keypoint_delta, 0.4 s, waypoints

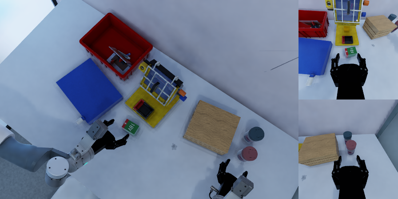R 296 955 42, 51 49 71, 81 0 -59, 63. L -108 950 176, 61 55 58, 71 -5 -70, 71. Camera 1030, 0 96 29, 100 0 0

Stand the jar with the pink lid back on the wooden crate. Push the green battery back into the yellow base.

R524505511495502502502503497 L523504494497506504489497509
